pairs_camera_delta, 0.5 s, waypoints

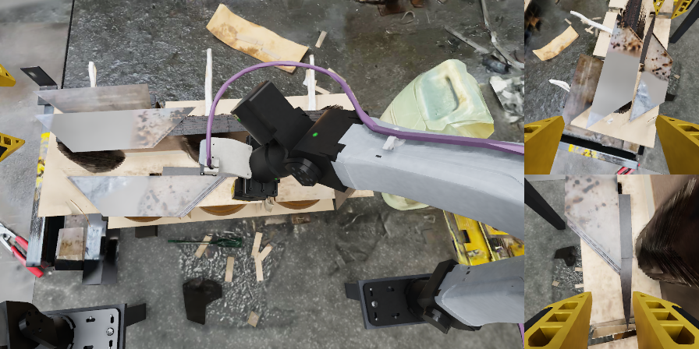R -45 4 549, -55 21 81, 2 -96 27, 37. L -360 -91 435, 56 2 83, 31 92 -23, 92. Camera 575, 4 -32 -95

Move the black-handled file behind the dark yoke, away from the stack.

R: position x=-2 y=-9 z=+44 rotation rx=+0.6 ry=+0.1 rz=-0.4 grip=-1 | L: position x=+0 y=+0 z=+0 grip=+1
